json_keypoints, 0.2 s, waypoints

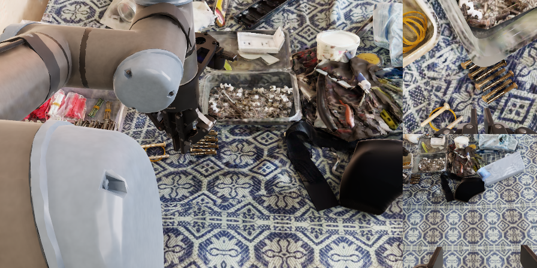R 375 -305 470, 47 1 -88, 1 -100 -1, 88. L 711 51 36, -6 -5 -100, -48 -87 7, 12. Camera 158 -8 769, 62 3 -79, 3 -100 -1
{"right": {"points": [318.7, -306.7, 575.4, 375.0, -251.4, 470.3, 375.6, -359.0, 469.0]}, "left": {"points": [718.7, 56.7, 155.2, 703.6, 37.1, 36.7, 718.8, 64.8, 34.4]}}

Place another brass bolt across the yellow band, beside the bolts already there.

{"left": {"points": [723.1, 28.9, 153.8, 710.7, 7.5, 35.4, 710.8, 38.9, 33.9]}}
